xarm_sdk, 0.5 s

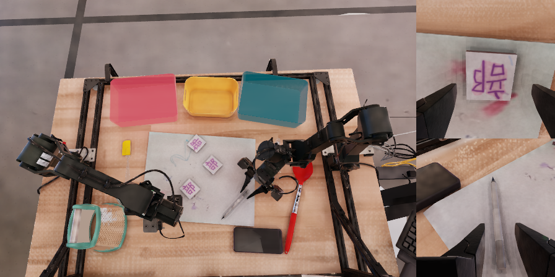R -100 -128 40, -60 63 -49, 72 69 0, 23. L -137 171 47, 0 -1 -100, 3 100 -1, 64. Camera -220 -9 972, 33 1 -94, -3 -100 -2
right.set_servo_cartesian([-99.5, -128.5, 39.8, 179.8, -60.8, 133.8])
right.set_gripper_position(247)
left.set_servo_cartesian([-137.3, 170.9, 47.4, -179.5, -0.2, 178.3])
left.set_gripper_position(681)

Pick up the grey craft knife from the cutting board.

right.set_servo_cartesian([-101.7, -123.2, 16.1, 180.7, -60.3, 133.5])
right.set_gripper_position(216)
left.set_servo_cartesian([-137.2, 170.7, 46.7, -179.5, -0.2, 178.3])
left.set_gripper_position(684)
